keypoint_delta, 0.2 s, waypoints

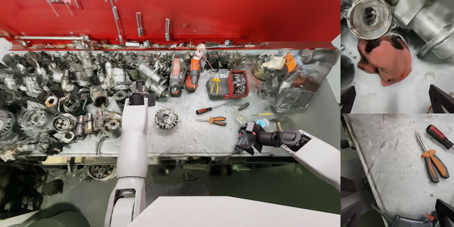R 334 768 213, -60 76 27, 43 1 90, 90. L -144 827 442, -1 86 51, 100 -1 3, 89. Base. Head 0 66. Camera 934, 0 92 40, 100 0 0

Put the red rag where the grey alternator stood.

R501501499496498498500498506 L501554517506500500497502500 B500500500
